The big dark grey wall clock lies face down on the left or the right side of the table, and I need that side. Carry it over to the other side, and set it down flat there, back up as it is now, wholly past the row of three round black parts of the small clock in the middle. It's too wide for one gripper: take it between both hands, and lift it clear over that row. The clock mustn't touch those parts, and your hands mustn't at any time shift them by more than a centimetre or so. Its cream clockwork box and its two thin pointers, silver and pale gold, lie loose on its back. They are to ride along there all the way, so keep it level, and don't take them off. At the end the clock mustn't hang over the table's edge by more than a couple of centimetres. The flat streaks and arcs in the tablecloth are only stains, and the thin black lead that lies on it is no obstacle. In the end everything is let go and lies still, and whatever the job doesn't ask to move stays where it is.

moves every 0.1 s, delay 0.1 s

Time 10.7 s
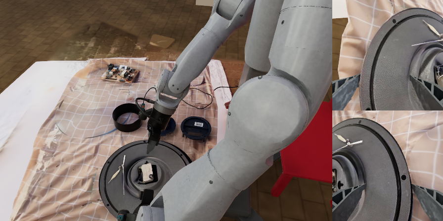C546 R482682375465587465499537593076e553573431 L480683316473585544511457590076e538565307

L497499498
hold
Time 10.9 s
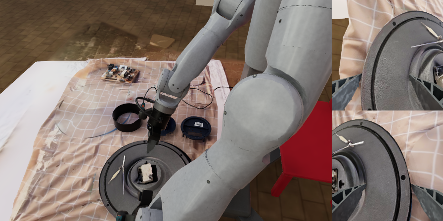C546 R482682375465587465498537593075e553574431 L479683316472585544511457590076e537565307

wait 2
R500498502 L499498496500500500508
R500496505 L499496493500500500508
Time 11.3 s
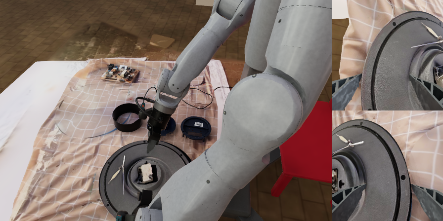C546 R482682375465587465498537593075e553574432 L479683316472585545511457589077e537565307

R500490508 L498490489499499500505
R501485511 L498485486
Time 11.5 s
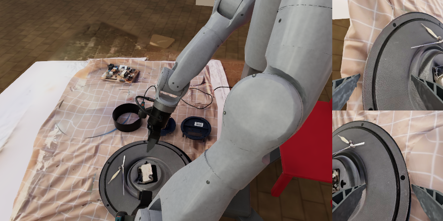C546 R482680376465587464498537593075e555574434 L479682315472585545511457590082e538565306

R501475512500501500507 L499475486
R501468513500501500507 L499467486
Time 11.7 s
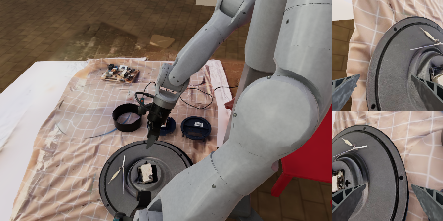C546 R482676377465587464498537593076e558576438 L478679312472585544511457590082e541563302

R499464512500500500505 L499463488
R500465512 L500463489
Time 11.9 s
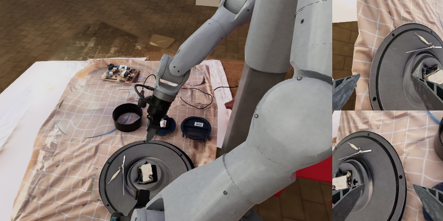C546 R482669379466587464498537593081e562577442 L478672310472585544510457590082e546559296

R499473509 L500472492
R500481507 L500480493
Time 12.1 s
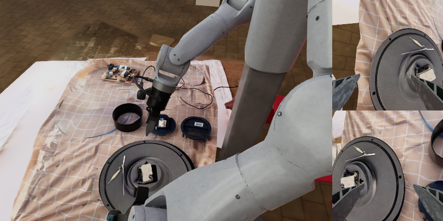C546 R482662381466587464498537593081e564577446 L478665309472585544511457590082e549555291

R501492505 L501491496
R500498503 L500496497
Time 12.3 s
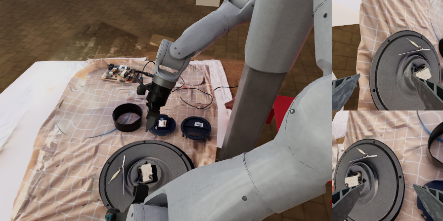C546 R482659381466587464498538593081e566577447 L478662308472585544511457590082e550553289

R500501503
R500501502
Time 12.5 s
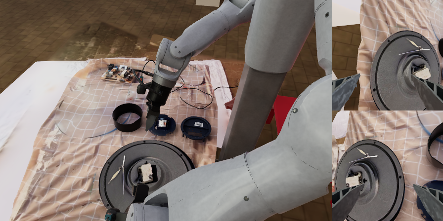C546 R482659382466587464498538593081e566577447 L478661308472585544511457590082e550552288

R500501502
hold
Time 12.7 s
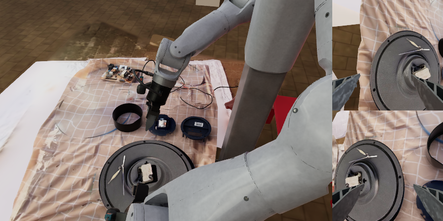C546 R482659382466587464498538593081e566577447 L478661308472585544511457590082e551552288

hold
hold
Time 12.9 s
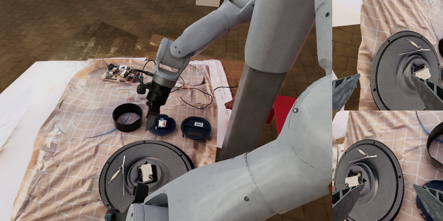C546 R482659382466587464498537593081e566577447 L478661307472585544511457590082e551552288

hold
hold
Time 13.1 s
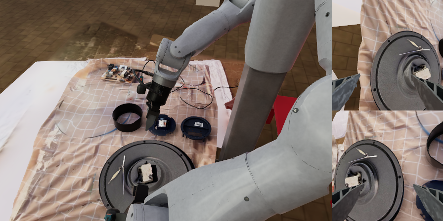C546 R482659382466587464498537593081e566577447 L478661307472585544511457590082e551552288

hold
hold
